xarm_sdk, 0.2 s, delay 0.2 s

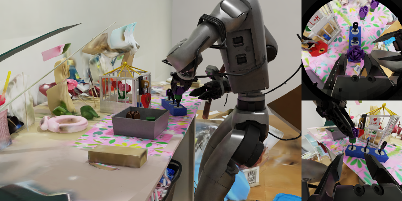R 123 -87 58, 70 69 -16, 70 -71 0, 49. L 177 -30 88, 34 -55 -76, -85 -52 0, 37. Camera -66 1226 368, 26 -94 -24, -96 -26 0
right.set_servo_cartesian([123.5, -87.0, 57.9, 179.7, -80.9, 45.0])
right.set_gripper_position(512)
left.set_servo_cartesian([177.1, -30.3, 87.8, -179.8, -40.6, -58.8])
left.set_gripper_position(383)

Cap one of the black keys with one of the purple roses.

right.set_servo_cartesian([130.0, -98.9, 56.5, 182.1, -80.3, 39.0])
right.set_gripper_position(523)
left.set_servo_cartesian([176.4, -29.0, 86.7, -179.4, -40.1, -59.0])
left.set_gripper_position(524)
